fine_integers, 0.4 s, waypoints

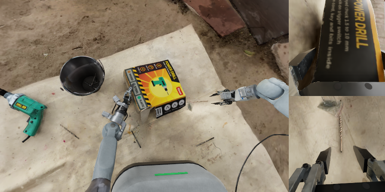R 414 -348 81, -3 34 -94, 100 9 0, 46. L 494 173 83, 89 -41 -19, 21 2 98, 101. Camera 298 201 852, 18 -12 -98, -2 -99 12
41431,-34776,8113,-19321,-21116,-3454,4621,49413,17276,8264,14766,10623,7444,10058

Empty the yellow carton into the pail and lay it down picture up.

41450,-34761,8126,-19325,-21118,-3448,4573,49280,17274,8081,14806,10617,7404,10140
